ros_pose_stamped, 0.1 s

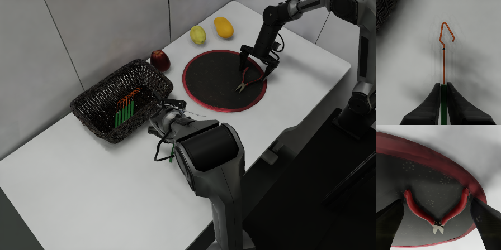R 354 -262 21, -5 34 -94, -99 -12 1, 87. L 342 139 43, 17 -28 -94, -83 -56 2, 7. Camera -14 451 839, 38 -39 -84, -71 -71 1
right_pose: {position: {x: 0.3537, y: -0.2615, z: 0.0207}, orientation: {x: -0.738, y: 0.652, z: 0.133, w: 0.111}}
right_gripper: {position: 0.0870}
left_pose: {position: {x: 0.3417, y: 0.1386, z: 0.0432}, orientation: {x: 0.871, y: -0.462, z: 0.143, w: 0.087}}
left_gripper: {position: 0.0071}

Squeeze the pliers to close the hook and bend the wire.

right_gripper: {position: 0.0880}
left_pose: {position: {x: 0.3369, y: 0.0965, z: 0.0424}, orientation: {x: 0.838, y: -0.520, z: 0.139, w: 0.094}}
left_gripper: {position: 0.0000}
